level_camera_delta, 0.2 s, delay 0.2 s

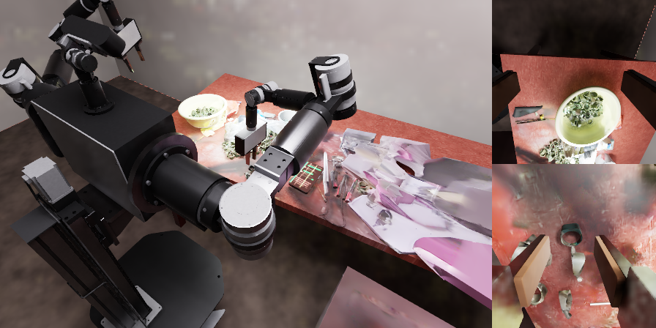R 20 818 856, 0 100 1, 65 -1 76, 33. L -480 558 1193, 9 98 19, 39 -21 90, 74. Camera 872, 0 70 71, 100 0 0

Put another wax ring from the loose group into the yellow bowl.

R502503495499500500499 L500500500500500500499
